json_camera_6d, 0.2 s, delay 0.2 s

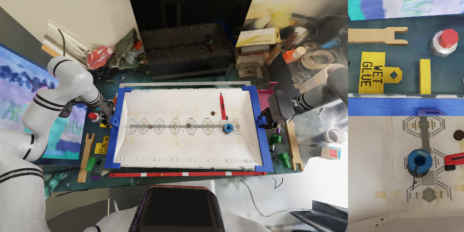R 397 25 647, -11 34 93, 3 -94 34, 38. L -283 9 648, -9 35 93, 2 -94 35, 55. Camera 750, -6 -35 -94
{"right": {"position": [0.397, 0.025, 0.647], "rotation": [-0.993, -0.068, -0.096, 0.031, -0.938, 0.344], "gripper": 0.038}, "left": {"position": [-0.283, 0.009, 0.648], "rotation": [-0.995, -0.051, -0.080, 0.019, -0.936, 0.351], "gripper": 0.055}}

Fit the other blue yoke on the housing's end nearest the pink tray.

{"right": {"position": [0.372, 0.025, 0.650], "rotation": [-0.992, -0.068, -0.106, 0.027, -0.938, 0.346], "gripper": 0.000}, "left": {"position": [-0.283, 0.009, 0.648], "rotation": [-0.995, -0.051, -0.081, 0.019, -0.936, 0.351], "gripper": 0.056}}
